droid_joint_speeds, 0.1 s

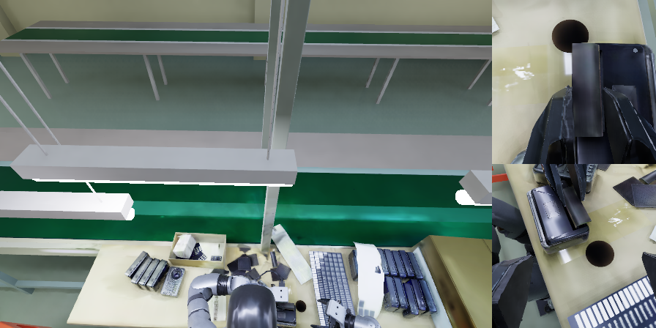R joints 50 -59 -35 -18 42 -10 71, 122 -224 100, 34 75 -57, 91 -42 -1, 79. L joints -68 28 -65 -26 -65 60 2, 159 -111 48, -6 -71 -71, -100 7 1, 21. Camera -96 22 1073, 69 2 -72, 3 -100 0

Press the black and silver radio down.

[0.00, 0.00, 0.00, 0.00, 0.00, 0.00, 0.00, 0.00, 0.06, 0.00, -0.09, 0.03, 0.11, -0.09, -0.02, 0.80]
